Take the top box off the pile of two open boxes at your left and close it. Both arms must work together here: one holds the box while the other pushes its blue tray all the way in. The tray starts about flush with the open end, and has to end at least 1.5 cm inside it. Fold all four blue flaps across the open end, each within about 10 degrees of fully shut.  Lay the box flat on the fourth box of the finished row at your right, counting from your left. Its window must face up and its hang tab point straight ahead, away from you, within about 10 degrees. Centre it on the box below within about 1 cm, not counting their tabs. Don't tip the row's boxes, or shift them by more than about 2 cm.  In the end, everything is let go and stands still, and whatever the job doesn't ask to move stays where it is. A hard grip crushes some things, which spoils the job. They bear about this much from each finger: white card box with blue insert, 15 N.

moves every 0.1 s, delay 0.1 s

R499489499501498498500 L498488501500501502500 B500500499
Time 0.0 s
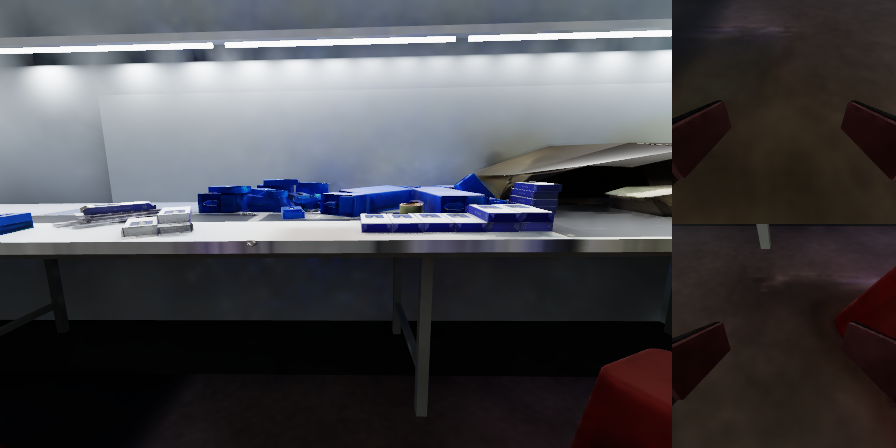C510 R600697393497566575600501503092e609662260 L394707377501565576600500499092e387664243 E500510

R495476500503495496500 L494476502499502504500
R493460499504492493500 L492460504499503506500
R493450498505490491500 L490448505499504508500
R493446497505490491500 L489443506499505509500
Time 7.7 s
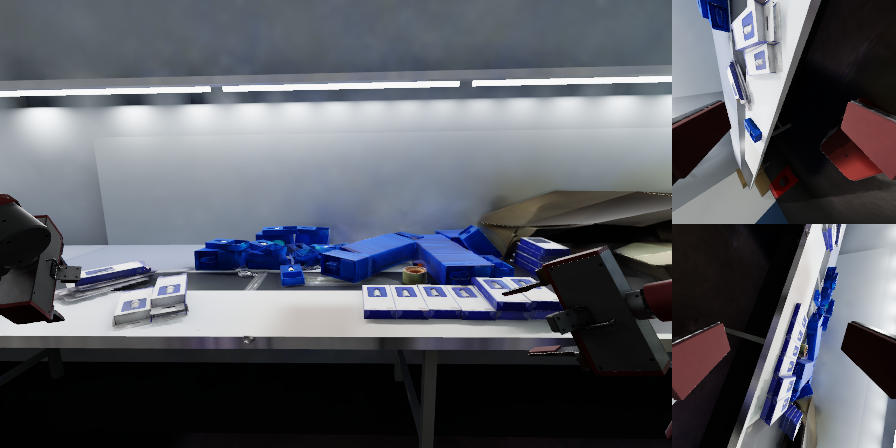C510 R577567378449550570470413540092e611608334 L366562397468568567527574438092e357580327 E500510

B520500500
B520500500
B520500500
B520500500
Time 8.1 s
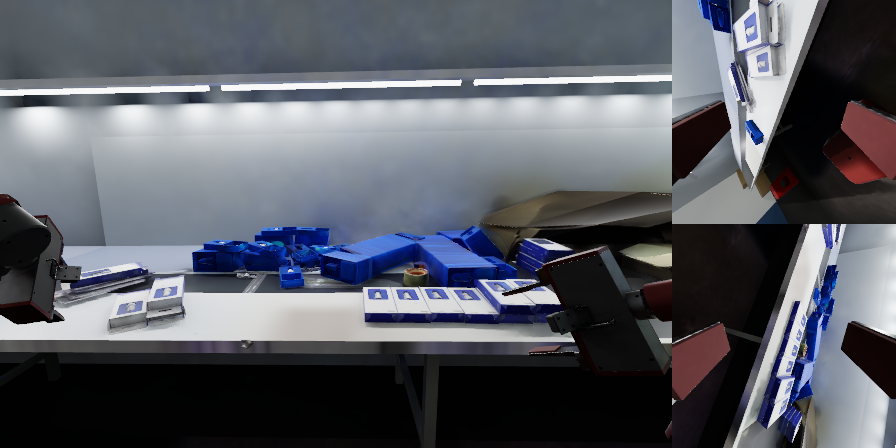C511 R575567374450550571471413541092e609607331 L365561397469568567526574438092e355579328 E500510

B520500500
B520500500
B520500500
B520500500
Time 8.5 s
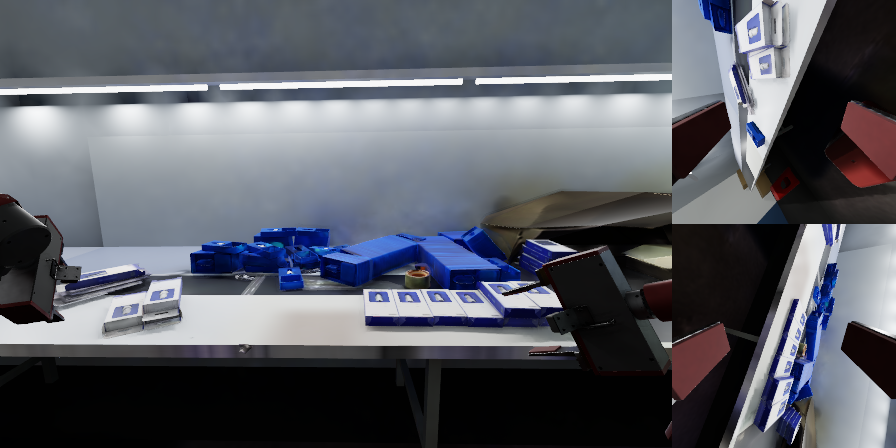C510 R579565376450550571471413541092e612605332 L368559398469568567526574438092e358578329 E500510

B520500500
B520500500
B520500500
B520500500
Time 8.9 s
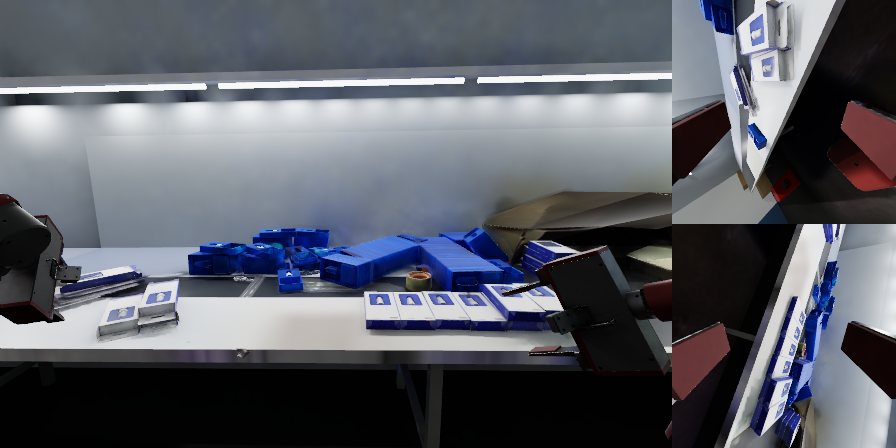C510 R575565377450550571471413540092e608605333 L364559399469568567526574438092e354577329 E500510

B520500500
B520500500
B520500500
B520500500
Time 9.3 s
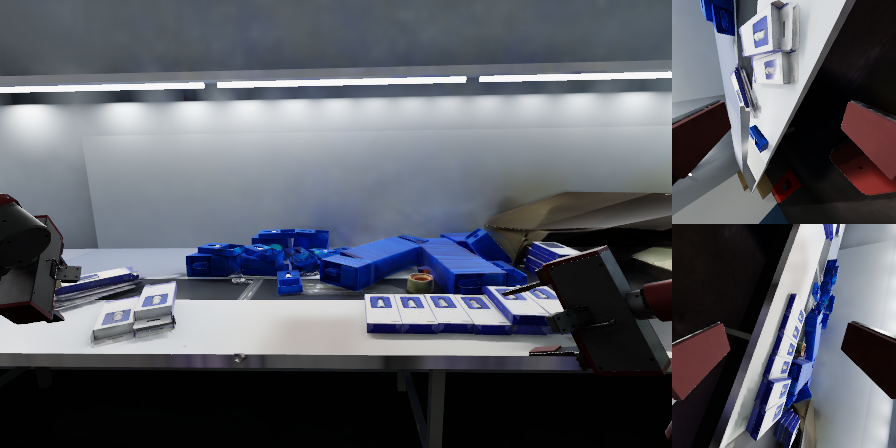C511 R576565376450550571470413540092e610605333 L365559397469568567527574438092e356577328 E500510

B520500500
B520500500
B520500500
B520500500
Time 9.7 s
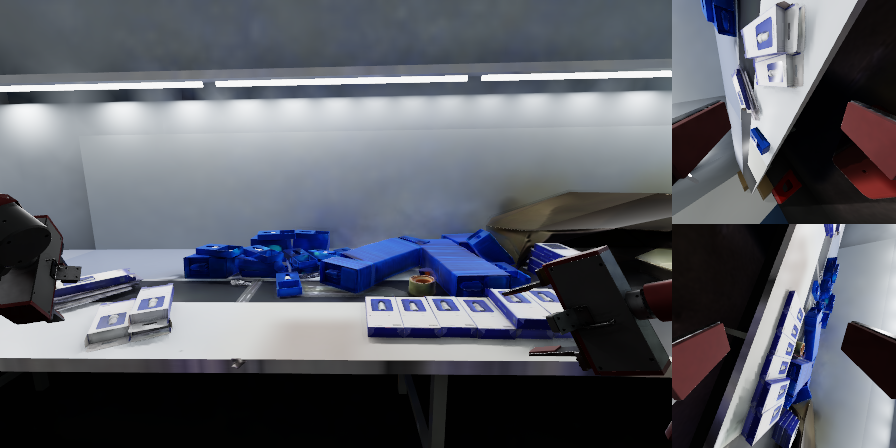C510 R577565375450550571471413540092e610606332 L366560397469568567527574438092e356578327 E500510

B520500500
B520500500
B520500500
B520500500
